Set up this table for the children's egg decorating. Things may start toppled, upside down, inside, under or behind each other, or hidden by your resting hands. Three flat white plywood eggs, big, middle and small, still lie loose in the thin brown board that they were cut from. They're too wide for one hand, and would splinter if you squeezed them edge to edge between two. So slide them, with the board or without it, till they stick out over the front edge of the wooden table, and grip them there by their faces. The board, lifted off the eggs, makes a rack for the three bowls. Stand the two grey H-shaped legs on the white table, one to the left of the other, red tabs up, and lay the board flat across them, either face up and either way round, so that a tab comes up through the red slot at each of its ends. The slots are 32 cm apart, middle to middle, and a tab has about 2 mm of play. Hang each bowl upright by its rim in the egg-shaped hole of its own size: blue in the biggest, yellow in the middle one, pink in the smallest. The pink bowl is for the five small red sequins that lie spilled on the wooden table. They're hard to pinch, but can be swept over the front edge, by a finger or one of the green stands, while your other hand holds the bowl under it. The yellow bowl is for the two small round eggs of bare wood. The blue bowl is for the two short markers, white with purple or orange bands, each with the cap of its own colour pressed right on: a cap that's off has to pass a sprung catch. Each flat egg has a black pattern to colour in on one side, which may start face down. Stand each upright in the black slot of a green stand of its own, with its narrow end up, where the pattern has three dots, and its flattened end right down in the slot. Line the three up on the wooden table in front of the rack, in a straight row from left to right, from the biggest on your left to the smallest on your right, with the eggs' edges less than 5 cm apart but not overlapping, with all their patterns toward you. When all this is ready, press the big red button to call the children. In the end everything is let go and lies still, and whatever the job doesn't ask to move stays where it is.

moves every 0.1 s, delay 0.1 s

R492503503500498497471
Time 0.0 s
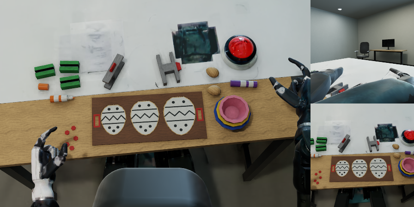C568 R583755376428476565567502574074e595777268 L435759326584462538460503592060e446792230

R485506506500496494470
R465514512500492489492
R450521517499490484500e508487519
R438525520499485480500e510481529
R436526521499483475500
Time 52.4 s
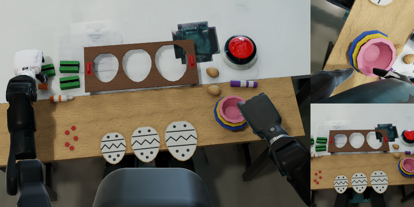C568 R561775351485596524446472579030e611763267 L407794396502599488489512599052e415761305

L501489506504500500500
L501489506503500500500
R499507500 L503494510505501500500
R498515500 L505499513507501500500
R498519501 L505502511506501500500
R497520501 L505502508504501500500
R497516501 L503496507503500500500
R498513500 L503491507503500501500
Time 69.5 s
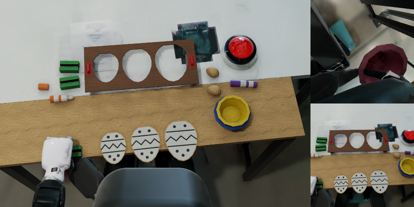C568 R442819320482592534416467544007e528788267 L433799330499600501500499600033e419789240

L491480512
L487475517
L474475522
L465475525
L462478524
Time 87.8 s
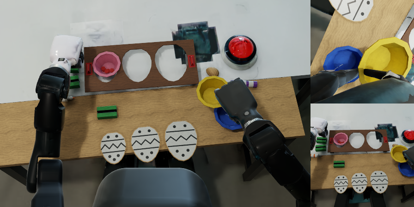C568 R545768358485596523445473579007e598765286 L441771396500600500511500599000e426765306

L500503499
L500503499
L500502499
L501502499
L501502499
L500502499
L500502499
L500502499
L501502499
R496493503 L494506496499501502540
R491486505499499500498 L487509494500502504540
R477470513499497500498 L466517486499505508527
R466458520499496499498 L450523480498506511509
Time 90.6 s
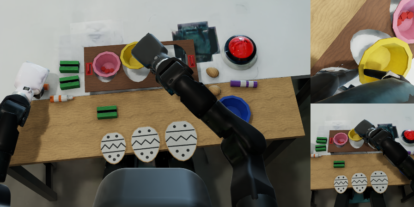C568 R490777395494599511428488568007e551748321 L408793383474597501526506596040e394759290

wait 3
R499508499498499500498 L500507501
R499514498497498501498 L501515500
R500518497496498501498 L500519499
R500519497495499500498 L500521499e501500502
R501516498497500500498 L498519498e499497502
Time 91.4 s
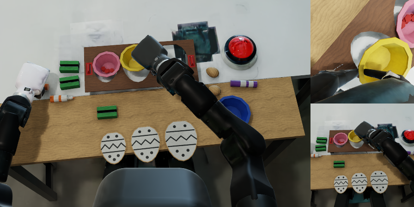C568 R491783394493600507426490566007e551749321 L409797384475597502526504596040e395759291

R500511499 L497515498
R499506499 L497505500
R499504498 L499504499
R499502499500499500520 L499501501499500500489
R499502499500500500520 L500499503499500500489
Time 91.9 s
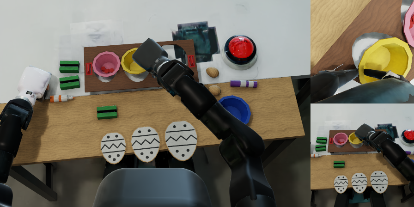C568 R490785394493600507426490566008e550749320 L408800384475597502526505596038e395759291

R500502499500500500511 L500499503500500501484
R500502499 L502500502500501500489
L501502500499501500477
L501502500499500500480
L501502500500500500487e497495502
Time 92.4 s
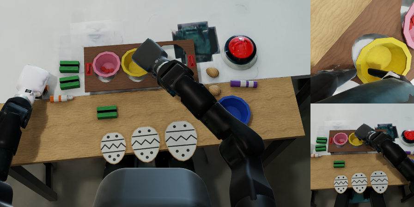C568 R490785394493600507426490566017e550749320 L407800385474597502526505596016e395758292

L501502500500500500487e497495501
L499502499499501502488
L500502499
L500502498
L499502498
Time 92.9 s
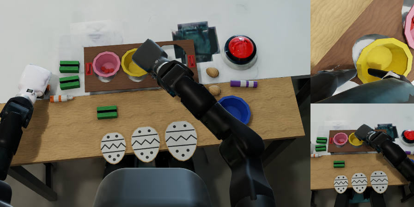C568 R490786394493600507426490566017e550749320 L408800385475597503527505596016e394757293

L499503498
L499503499
L500502499
L500502499
L500503498
L500502498
L500502499
L499503499
L500502499
R501490501 L498493499
R502480502 L497482499500499500490
R503474502 L507472498
R504470502 L518468498501499501490
R515477495501502501509 L542469495500501502490
R526484487501504502509 L560470492
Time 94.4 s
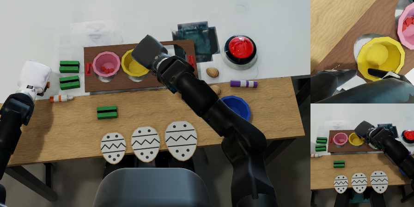C568 R491776393493599508425490566021e555748320 L414789383472596499524507597016e394756293

R544491476501505502506 L574473492502503502490
R559497468501506502500 L577478491502503502490
R567501464502506503500 L579484490501503501490
R570505462502507503500 L580487490501502501490
R571509461502507502500 L581493490501502501490e561525518
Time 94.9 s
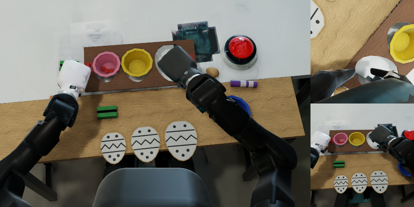C568 R514771378489598513432482571024e577756309 L447780377467595500523508597016e408760300

R570510461502506502500e562515452 L582496490501503501490e570527514
R570513461501506502500 L585503488499502499490
R571515461501507501500 L584506487
R569519461501507501500 L582508488500502500490
R566522461501507501500 L581511488500502501490e578514492
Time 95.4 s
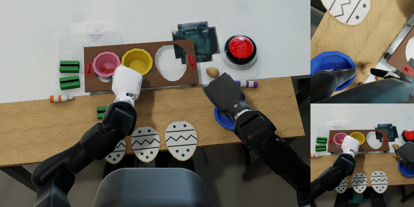C568 R544774360485597521440474575024e601761286 L484781373464593502523507597015e438768304

R557525466499507500500e532504437 L576518487499502502490e578514483
R547527471498505500500e522503445 L575527484497502500490
R530521480498503500500 L557531486
R520516486498502500500 L542529489
R509507493 L522528492e531508477
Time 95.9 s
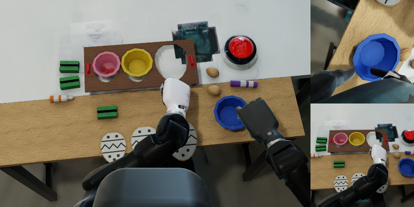C568 R562782349485596523446472579024e612763264 L513791368462593503525507597015e465771299

R505503496 L510528492498500501490e523511476
R502501498 L505526491495499499490
L501518495497499500490
L500508498
L500503499
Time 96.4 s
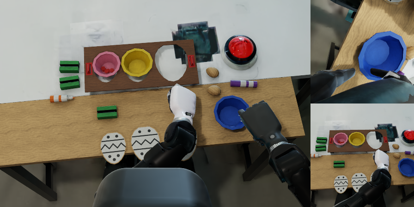C568 R563783348485596523446473580024e613762262 L515799367461592502525508597015e471773293

L500502499
L500502499
L500502499
L499502499
L499502499
L499502499e503502496
L499502499
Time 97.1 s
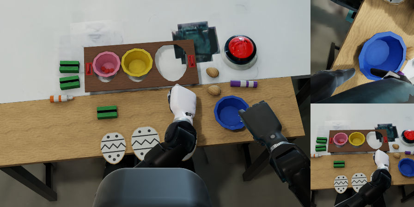C568 R563783348485596523446473579024e613762262 L515799367461592502524508597015e472773293

L501502498
L501502498
L500502498
L500502499
L500502499
R498508501 L500502499499500500524
R497515502 L500502499499500500524
R496519501 L499501499500500500516
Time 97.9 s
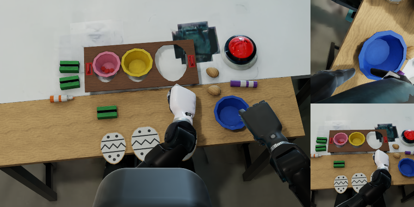C568 R564785349485596523446472579024e613763261 L515799367462592501524508597030e473774292

R495521500 L500500499500500500505
R496517500 L502492500e506500496
R497514500 L503482501e508498498
R498508500 L505475500500500499512
R498504500 L504472500501500499512
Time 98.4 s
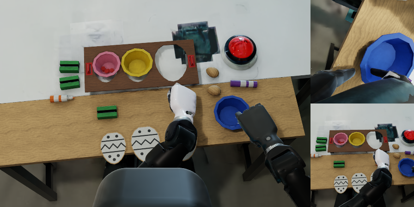C568 R563792349485596523446473580024e611766260 L516796367461592500523510597037e473773292

R498504501500500499489 L489466503499499497507
R498506501500500499489 L474464504496497494500
R497505502500500500481 L452462507495494491500
R497503503501500500487 L438462507493493489500
R498502502 L428467509495492488500
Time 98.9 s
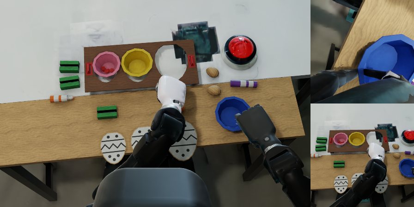C568 R562793350485596523446473580006e610767260 L502780366473595487520519596041e466772296

R498502501 L424473509497491487500
R498502500 L421484507498490487500
R498502500 L419490507500489488500
R498502500 L418502504501490488500
R498502500 L418510502502490489500
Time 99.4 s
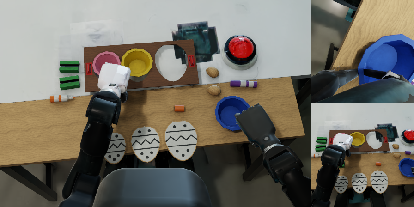C568 R562793350485596523446473580006e609767260 L467771371500598483512517598041e445774299

R498502500 L417517501503490490500
R498502500 L419521500504490490500
L423529499506491491500
L428536498507492492500e458511464
L443540496505493495500e467508468
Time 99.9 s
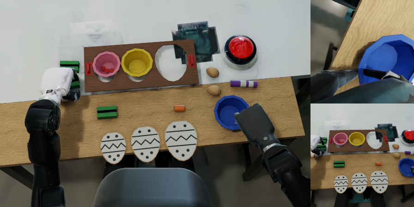C568 R562793350485596524446472580006e609767261 L432780374523597497502502600041e425779289

L454540495502494497500
L474528496501497498500
L485518496500498499500
L494507498
L497502499e493499497
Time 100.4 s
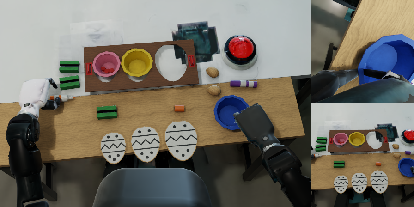C568 R562793350485596524446472580006e609767261 L419792373526597501496500600041e417781281

Le493498498
L498500499
hold
hold
hold
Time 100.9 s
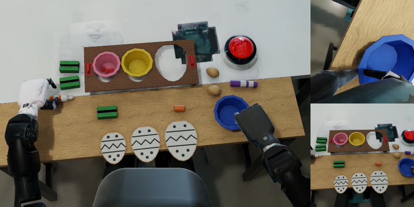C568 R562793350485596524446472580006e610767261 L419792373526597502496499600041e416781280

R501489500 L502508499
R502479500 L504515499
R502466501 L505520499
R503456505503501500499 L505520499
R495446512503500499499 L504517499e495500495
R486442518 L503514499e493499496
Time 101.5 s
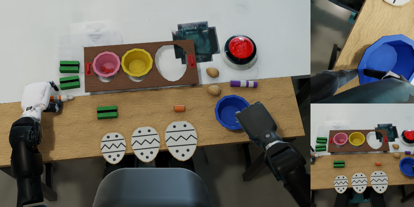C568 R561783348487598517446478581006e610762269 L421799374527596502496499600041e417782279

R472436533503500498499 L499508498
R461434543502500498499 L498502499
R446442553502498498499 L500499502500501500490
R440451557502497497499 L501497504501501500490
R436470558501497497499 L500498503501501500484
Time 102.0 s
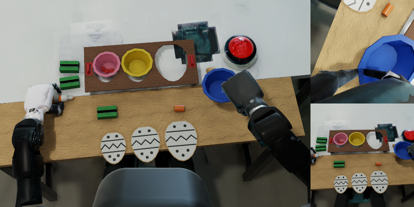C568 R545764366494599512445487583006e598754297 L420801374526596502496499600036e415782278

R435483558500498497499 L501499503500501500488
R439505551499498497499 L500500502500500500475
R443519545498498497499 L501500501500500501479
R457527532498498498499 L501500501500500501484
R468530523498499499499 L501500501500501500484e494498500
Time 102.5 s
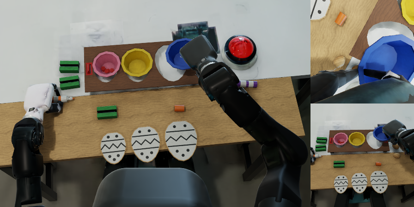C568 R521770390501600507444494582006e574748317 L420801374526597502496499600019e415781278

R481521514 L501499501500501500484e493497500
R490513509
R495502505
R498497503
R499495503
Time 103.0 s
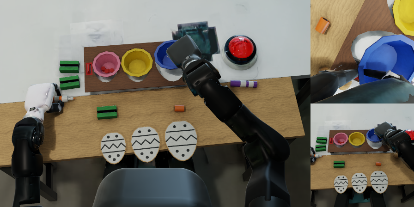C568 R516778393502600505444496583006e566749318 L421801374526596502497499600019e414781279

R499495503
R499495503
R499494503
R500494503
R500494503
R500495503
R500495503
R500494503
R500494503
R500495503
R500495503
R500495503
R502496505502496500499 L498490500
R504497506503492499499 L497479500501499500490
R507502508503487497499 L506463501
R509504510504482496499 L517454500
R510505509504486496499 L535446501502498500490
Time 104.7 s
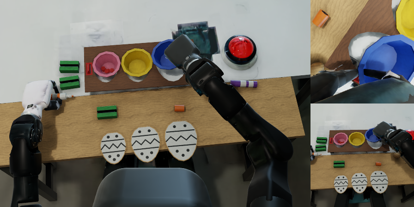C568 R516780395504599510428495569006e568748318 L423790373526597501496501600019e415780281

R510502508503491497499 L547442501502497500490
R505505504501495499499 L566448501502499499490
R501507502e505494502 L573455501503498499490
R499504501e505492502 L579467500502498498490e573501524
R502499502 L581475499502499497490e584500517
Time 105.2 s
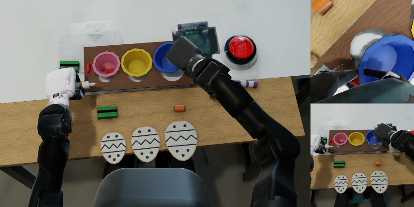C568 R517784396505599512422496562006e571746319 L448769372522598503485500599019e431778290

R501497501501500500521 L576483498501500495490
R500497501500501501521 L565487498501500497490
R500497501500501501512 L543492498e549495499
R500497501 L528496498499500498490e541496495
R500497502e504493502 L515499499
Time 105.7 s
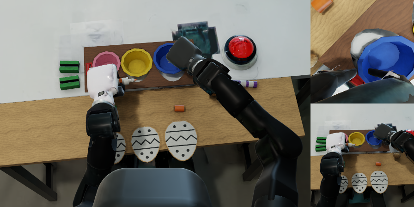C568 R518784396506599513422497562018e572745319 L473764371525597505483499599019e457777294

R500497502e504493502 L507499499
R502495503
R502495503
R501496502
R501496501
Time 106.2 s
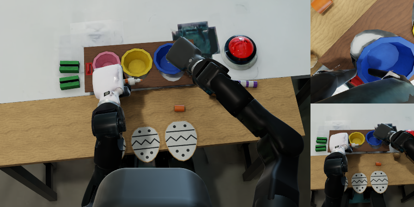C568 R518784396506599512422497562018e572743320 L475763371526596504483500599019e462777293

R501496502
R501497502
R501497501
R500497501
R501497502
R501497502
R500497501
R500497501
R500497501
R501487502
R502478502
R501469502502501502524
R501466500502501502524
R503477485500504503513
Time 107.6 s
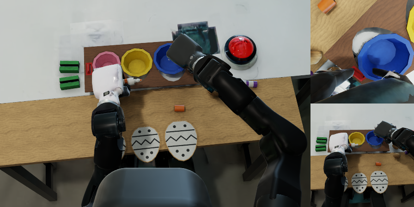C568 R518777395506599512422497562037e575743319 L475764371526596504483500599019e462777293

R505487472499507505505
R504506457496514513500e523528478
R505522448493522520500e518548467
R505530452489526522500
R503532460486528523500
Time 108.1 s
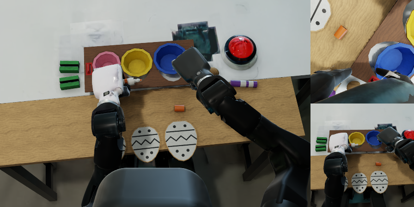C568 R520778378486599507446486583039e577754310 L475764371526596504483500599019e462777293

R499528470485528523500e450574453
R493527473484529525500
R489528476485524523500
R488523480487519520500
R493514488492514514500e456519476
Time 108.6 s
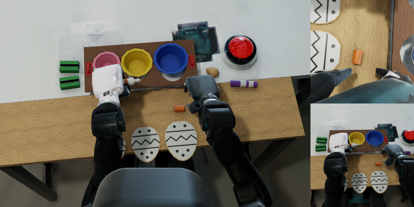C568 R521789368457590500491496600039e558778294 L475764371526596504483500599019e462777293

R494508494496509510500e467512483
R495504496498504506500
R498501498499502503500
hold
R502499501
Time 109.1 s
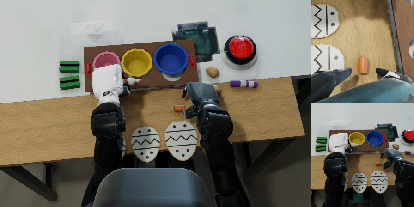C568 R519790366449586501499498600039e548782289 L475764371526596504483500599019e462777293

R503500501
R503499501
R503499501
R502499501
R502499501
R502499501
R502499501
R502499501
R502499501
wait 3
R498508499500500499500
R494516497499499499500
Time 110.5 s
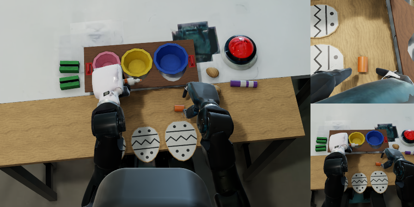C568 R519791367449586502501498600039e547782288 L475764371526596504483500599019e462777293

R492522496
R490523495e475506485
R491519496e472505485
R490516495497500502500
R495509497
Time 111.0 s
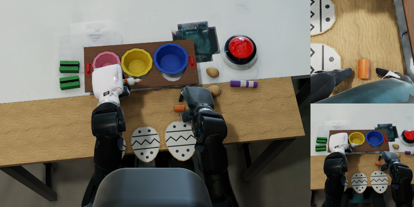C568 R515799365450587500499500600039e541784284 L475764371526596504483500599019e462777293

R499503499
R500499502501500500490
R500497504501500500490
R500498504501500500486e489498500
R500500503501500500490e488498499
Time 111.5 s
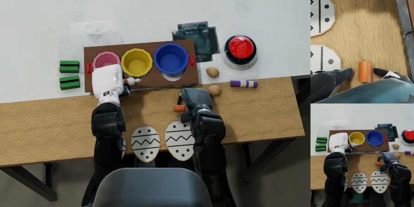C568 R516800366451587500499500600025e539784283 L475764371526596504483500599019e462777293

R497501501500500501478
R498503499499500500481
R500502499500500500486
R500502500500500500486
R500501500500500500486
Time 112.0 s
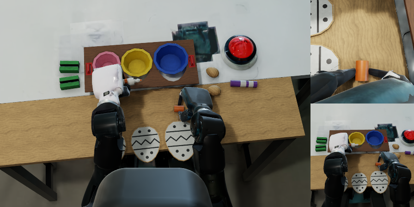C568 R516800366450587500500499600019e537784283 L475764371526596504483500599019e462777293

hold
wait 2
R501491500
R503480501500501499490
R497467504511499497490
R489456507523496497490
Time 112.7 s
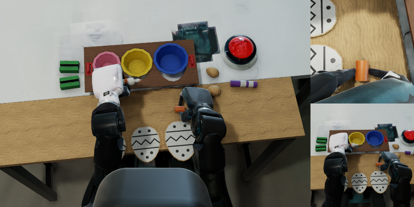C568 R517794367452587504500496600019e537784282 L475764371526596504483500599019e462777293

R484458507532493497490
R484465507536493497490
R484474505536492500490
R482480504535490502490
R482484506534490505490e528509485
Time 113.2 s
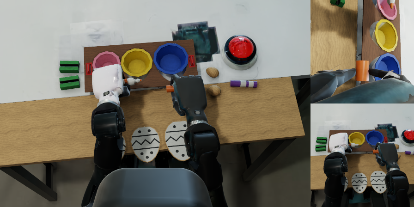C568 R507772373450569553488434574019e539788275 L475764371526596504483500599019e462777293

R480484507534490507490e527503498
R478488505528491507490
R474491504522492509490
R478493503515494507490
R482495502509496504490e501495514
